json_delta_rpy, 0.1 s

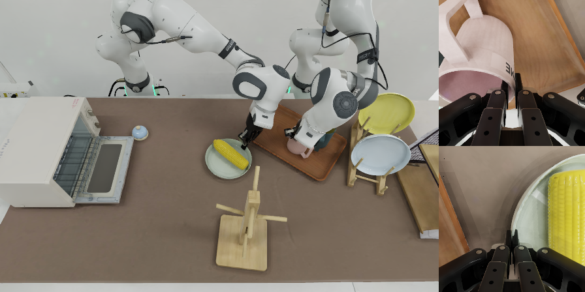R 424 78 27, 17 -26 -95, 62 -72 31, 4. L 419 264 92, -42 -10 -90, 19 -98 2, 10. Camera 1049 -55 881, -59 3 -81, 2 100 2

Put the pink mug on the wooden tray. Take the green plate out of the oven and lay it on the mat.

{"right": {"position": {"x": 0.4, "y": -0.2, "z": 0.5}, "grip": 0.00}, "left": {"grip": 0.00}}
